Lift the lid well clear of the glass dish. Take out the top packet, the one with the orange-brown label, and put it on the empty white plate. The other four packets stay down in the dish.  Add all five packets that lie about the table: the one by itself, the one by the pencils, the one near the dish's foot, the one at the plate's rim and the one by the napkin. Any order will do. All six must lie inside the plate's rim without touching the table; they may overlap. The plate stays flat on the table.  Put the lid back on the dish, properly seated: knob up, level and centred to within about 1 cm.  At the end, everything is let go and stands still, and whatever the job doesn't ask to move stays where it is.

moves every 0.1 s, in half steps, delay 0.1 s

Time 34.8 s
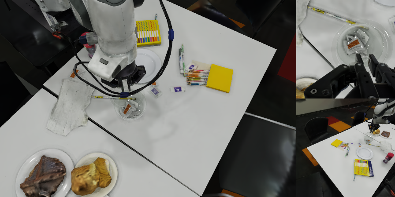C563 R483641334499600501597501523017e425518421

R400514627
R388514643
R382512652
R389522645
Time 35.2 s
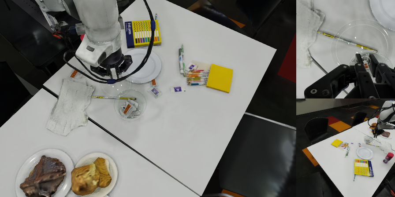C563 R471645349498600502597501523017e420510429

R398530635
R419546604
R440556577
R464568545
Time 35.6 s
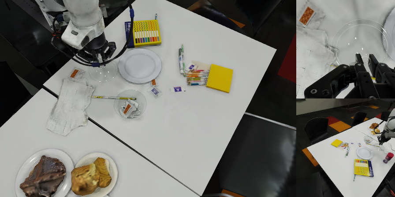C563 R457652368498600502597501523017e415504437

R479574523
R491568505
R497562494
R502550488
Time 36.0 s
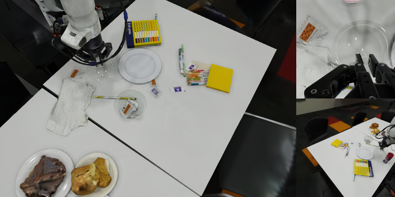C563 R452661374499600501597501523017e416506435

R504540485
R506526483
R507516481
R507510479498498498525
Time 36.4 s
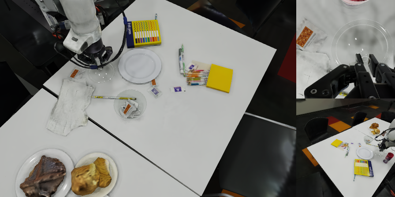C563 R452666375499600501597501523017e418508431

R507506479498498498526
R506506483498500498525
R503508490498500498518
R502508498500500500509
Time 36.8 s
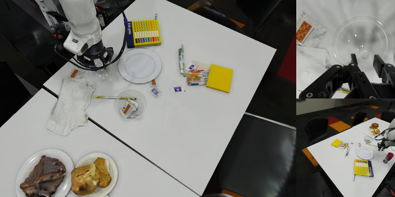C563 R453666373500600500597500523038e418509430

R500508502
R500504502
hold
hold
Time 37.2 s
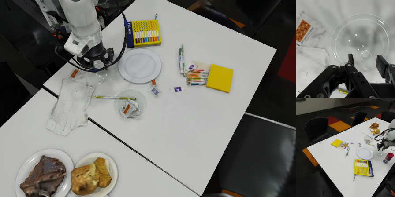C563 R453667372500600500597500524043e419510429

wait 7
R500486502
R500474502
R502450488500506500500
R505426477500510500500
R512430444502532500518
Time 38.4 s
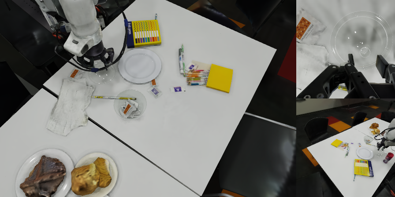C563 R453665371500600499597500523043e418509430

R518442415502554502518
R535466388504574501515
R551488372504588501507
R577506368505594503500
